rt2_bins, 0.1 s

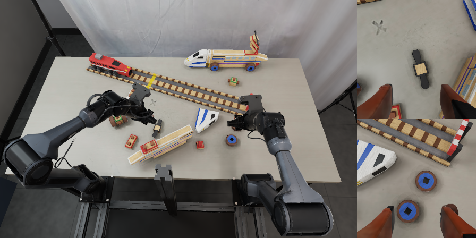R 228 -276 171, 50 5 -87, 11 -99 0, 51. L 251 107 175, 38 -26 -89, -53 -85 2, 50. Camera -192 -49 903, 50 3 -86, 3 -100 -2

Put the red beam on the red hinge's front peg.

0 128 128 128 128 128 128 125 126 132 124 129 131 130 122
